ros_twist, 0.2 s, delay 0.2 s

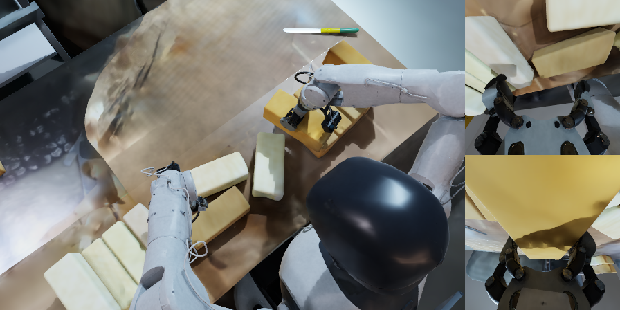R 435 -273 180, 17 5 -98, -28 96 0, 106. L 402 208 183, 0 2 -100, -36 -93 -2, 120. Camera 158 218 1257, 26 -21 -94, -62 -78 0

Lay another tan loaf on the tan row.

right_twist: {linear: {x: 0.010, y: -0.270, z: -0.001}, angular: {x: 0.01, y: 0.00, z: -0.25}}
right_gripper: {position: 0.065}
left_twist: {linear: {x: -0.003, y: -0.260, z: -0.038}, angular: {x: -0.07, y: -0.08, z: -0.30}}
left_gripper: {position: 0.120}
